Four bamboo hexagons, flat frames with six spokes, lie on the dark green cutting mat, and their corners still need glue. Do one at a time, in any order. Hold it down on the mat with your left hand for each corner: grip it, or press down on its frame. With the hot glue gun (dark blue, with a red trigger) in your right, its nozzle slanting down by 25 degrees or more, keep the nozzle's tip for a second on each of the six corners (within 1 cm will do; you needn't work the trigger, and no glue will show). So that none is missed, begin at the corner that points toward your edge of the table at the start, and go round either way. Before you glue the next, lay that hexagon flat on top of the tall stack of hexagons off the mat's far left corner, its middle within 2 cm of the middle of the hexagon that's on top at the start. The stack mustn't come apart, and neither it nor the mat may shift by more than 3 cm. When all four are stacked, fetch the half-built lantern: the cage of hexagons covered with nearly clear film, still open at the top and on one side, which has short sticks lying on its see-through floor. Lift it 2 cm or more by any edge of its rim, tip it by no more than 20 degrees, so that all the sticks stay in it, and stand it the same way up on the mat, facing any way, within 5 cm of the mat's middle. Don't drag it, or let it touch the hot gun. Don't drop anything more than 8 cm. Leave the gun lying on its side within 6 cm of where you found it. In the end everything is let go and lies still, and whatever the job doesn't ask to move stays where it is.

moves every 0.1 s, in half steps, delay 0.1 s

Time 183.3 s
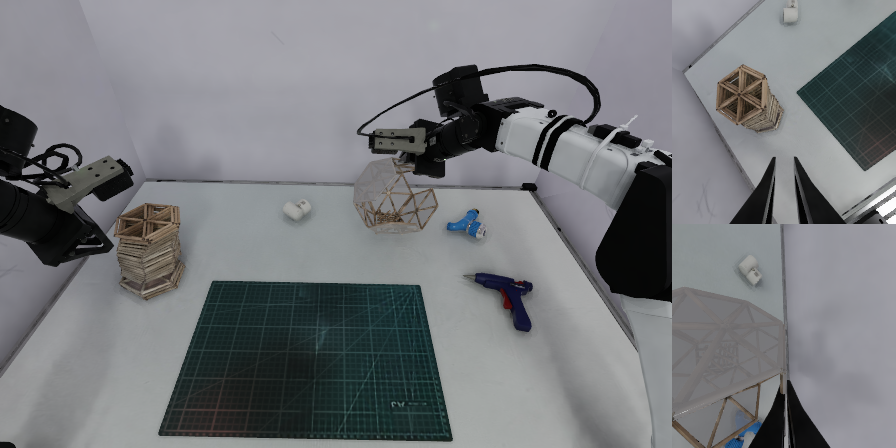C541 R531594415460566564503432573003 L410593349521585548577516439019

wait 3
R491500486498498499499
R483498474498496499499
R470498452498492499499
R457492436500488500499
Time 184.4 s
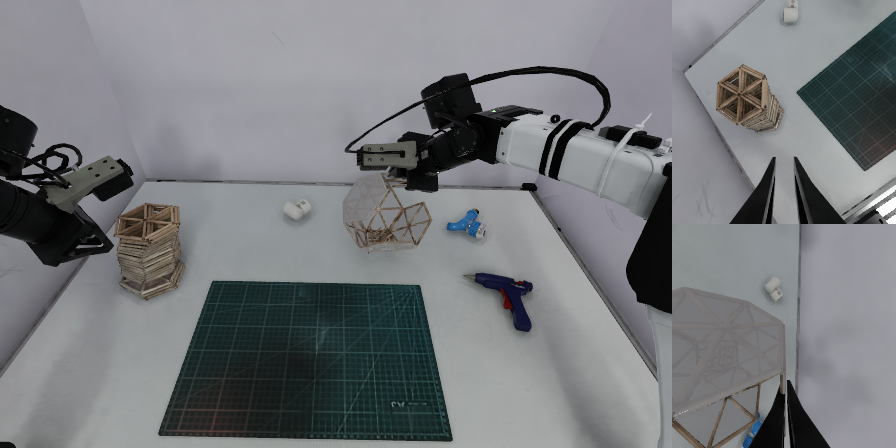C541 R522594400455568558495433574003 L410593349521585548577516439019

R452490440504490501499
R453494438504490501499
R454498434503490500499
R456498435503492500499
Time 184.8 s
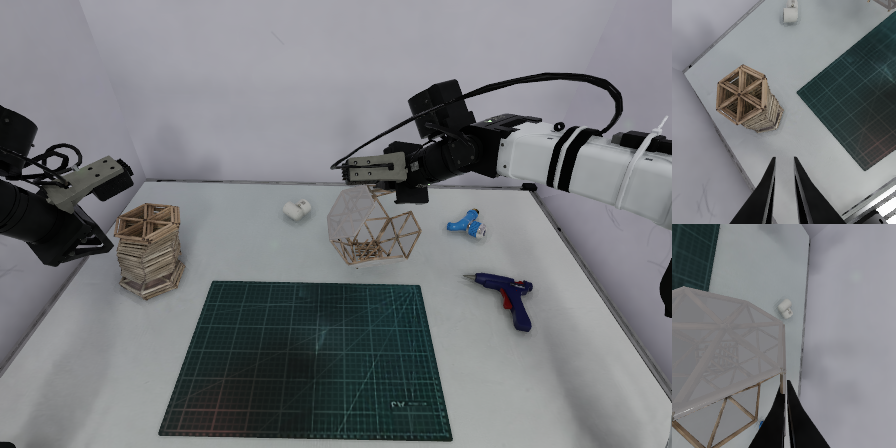C541 R514593388450567554489433573003 L410593349521585548577516439019

R456496438503492500499
R457500439502494501499
R457502439502494501499
R457504439502494501499
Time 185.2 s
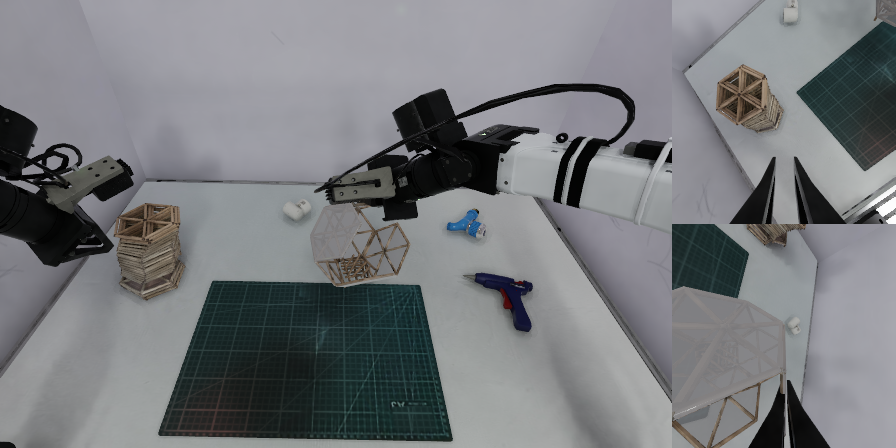C541 R506592376445567550482432571003 L410593349521585548577516439019

R456506441502496501499
R456506441502496501499
R456506441500496500499
R457506439499496502499
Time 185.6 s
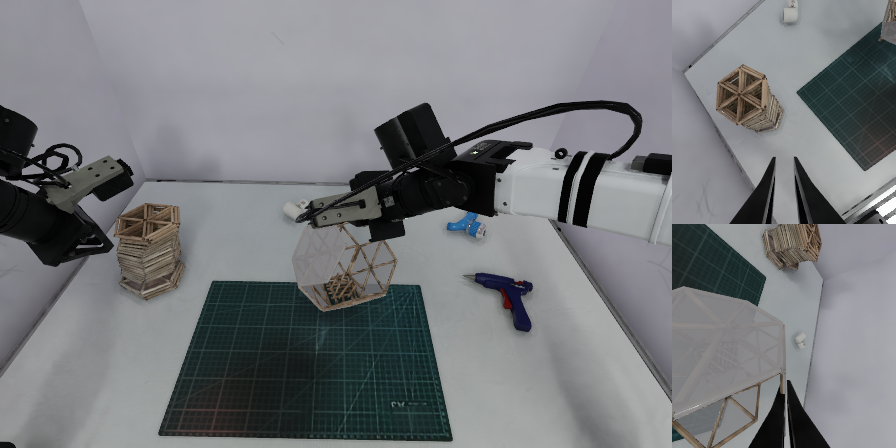C541 R498592364441567545476432569003 L410593349521585548577516439019

R459506440499496502499
R462510443499498502499
R473508464
R477512472500502500499
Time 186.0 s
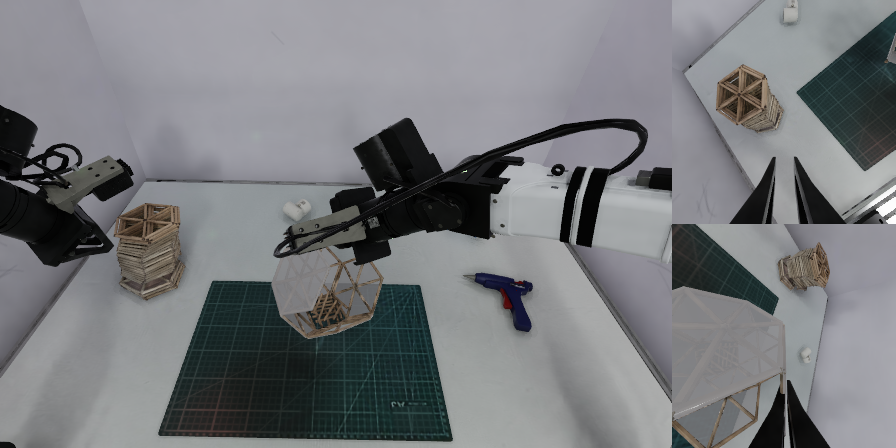C541 R491593353438567540471432568003 L410593349521585548577516439019

R482514479
R483518477500504500499
R486516483
R488518487
